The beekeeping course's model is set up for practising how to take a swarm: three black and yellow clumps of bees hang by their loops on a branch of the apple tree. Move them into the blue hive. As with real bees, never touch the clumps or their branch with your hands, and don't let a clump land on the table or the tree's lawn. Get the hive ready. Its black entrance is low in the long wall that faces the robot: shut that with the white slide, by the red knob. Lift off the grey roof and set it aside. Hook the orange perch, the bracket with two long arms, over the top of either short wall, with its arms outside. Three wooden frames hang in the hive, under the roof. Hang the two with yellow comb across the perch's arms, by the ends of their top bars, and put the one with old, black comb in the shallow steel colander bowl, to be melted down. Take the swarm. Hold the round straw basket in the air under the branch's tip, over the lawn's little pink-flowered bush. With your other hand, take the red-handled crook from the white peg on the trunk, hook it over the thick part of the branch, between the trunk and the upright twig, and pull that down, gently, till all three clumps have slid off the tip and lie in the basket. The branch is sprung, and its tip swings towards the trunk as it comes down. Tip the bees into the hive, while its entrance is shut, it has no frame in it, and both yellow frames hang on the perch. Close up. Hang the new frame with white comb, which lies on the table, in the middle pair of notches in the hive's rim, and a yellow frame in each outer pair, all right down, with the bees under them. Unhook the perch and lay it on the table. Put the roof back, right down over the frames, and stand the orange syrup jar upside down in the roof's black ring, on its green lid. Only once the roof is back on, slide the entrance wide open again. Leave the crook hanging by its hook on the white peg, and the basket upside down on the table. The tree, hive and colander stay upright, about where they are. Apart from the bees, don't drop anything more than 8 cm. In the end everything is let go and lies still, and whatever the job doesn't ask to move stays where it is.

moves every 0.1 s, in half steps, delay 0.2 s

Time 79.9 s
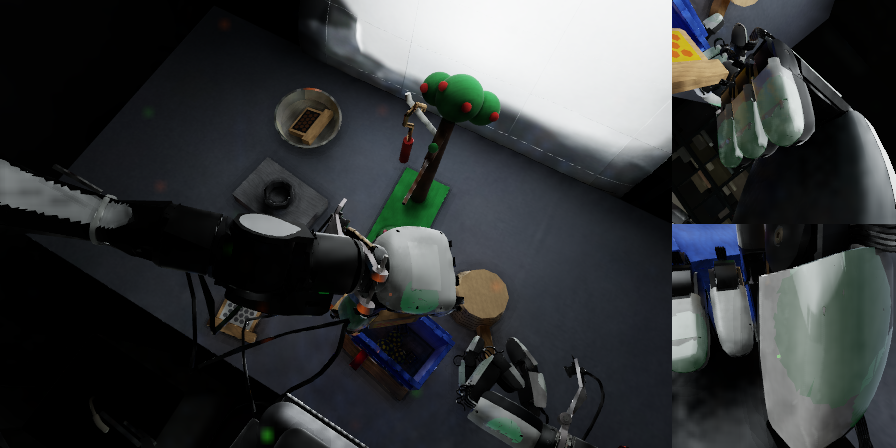C568 R562673269507568573600500491031 L521643275505589454599502515083

hold
hold
hold
hold
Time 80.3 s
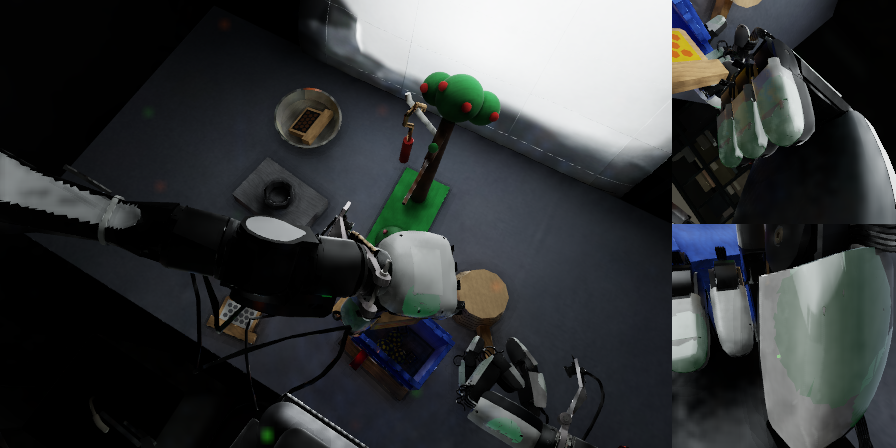C568 R562673269507568573600500491031 L521643276505589455599501514083

L501510498502500501490
L501522496506500502490
L499532496506502502490
L499534498
L495526503504482501490
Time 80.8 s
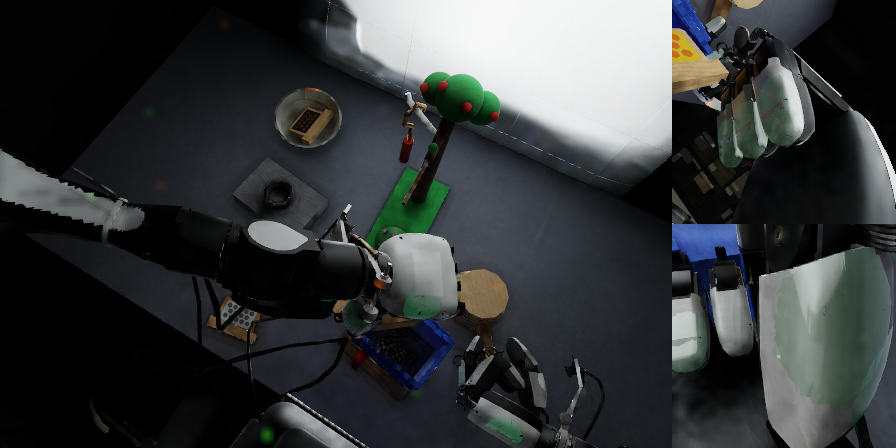C568 R562673269507568573600500491032 L521645275506589455599501515083

L491516510504462501490
L488510513508452502490
L485508508504444501490
L486506504504442501490
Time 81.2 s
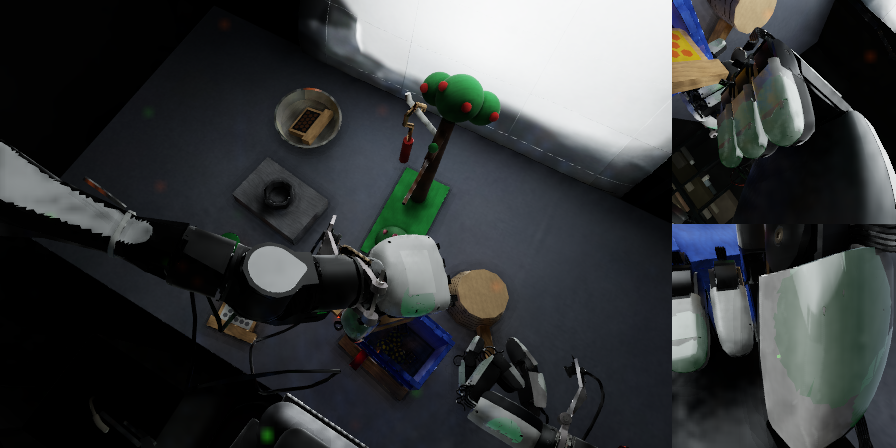C568 R562673269507568573600500491032 L520649278518589458590501543083

L486506504504442501490
L492514500502456501490
L495522495501470502490
L500530492501486502490
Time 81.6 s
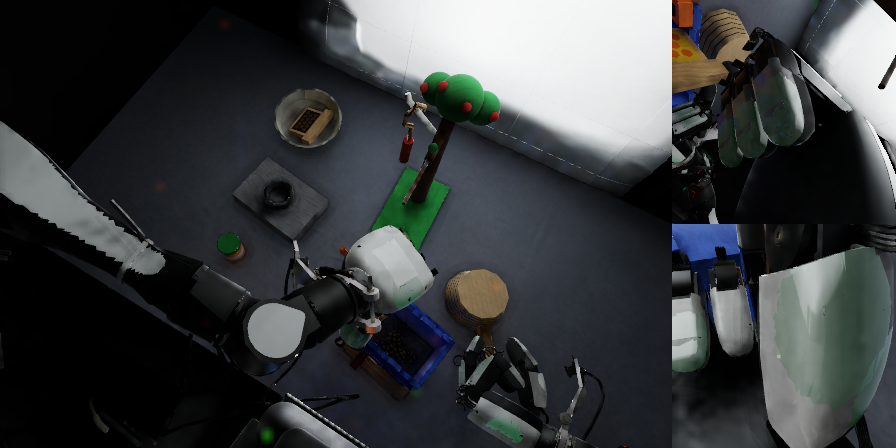C568 R562673269507568573600500491032 L517651280531590468571501571083

L504532493
L502530494
L501524498
L500514500
